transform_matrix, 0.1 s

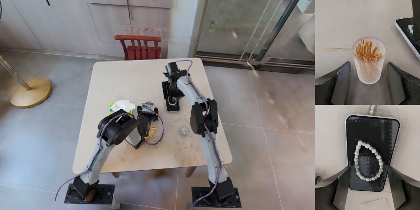R 520 -98 39, 36 7 -93, 18 -98 0, 65. L 461 34 23, 99 -13 0, -13 -99 -1, 63. Camera -101 -18 869, 57 1 -82, 2 -100 1
right matrix: 0.915 0.181 0.359 0.520 0.168 -0.983 0.068 -0.098 0.366 -0.002 -0.931 0.039; gripper: 0.065
left matrix: 0.001 -0.129 0.992 0.461 -0.014 -0.992 -0.129 0.034 1.000 -0.014 -0.003 0.023; gripper: 0.063

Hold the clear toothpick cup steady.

right matrix: 0.919 0.188 0.347 0.514 0.177 -0.982 0.066 -0.099 0.354 0.001 -0.935 0.062
left matrix: -0.011 -0.133 0.991 0.460 -0.010 -0.991 -0.133 0.033 1.000 -0.011 0.010 0.026; gripper: 0.062
